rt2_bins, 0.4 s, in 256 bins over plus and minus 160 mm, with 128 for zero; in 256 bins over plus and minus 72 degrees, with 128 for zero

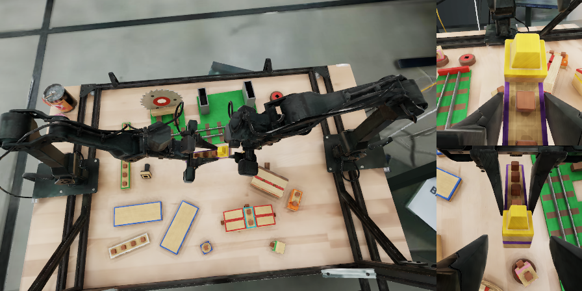R -12 -66 218, 10 52 -85, 99 -10 6, 48. L -2 -13 151, -9 -95 -31, -99 10 -5, 31. Camera -261 -15 890, 36 -2 -93, -9 -100 -2

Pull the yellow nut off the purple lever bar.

0 132 145 102 129 128 128 102 128 128 129 128 128 128 254
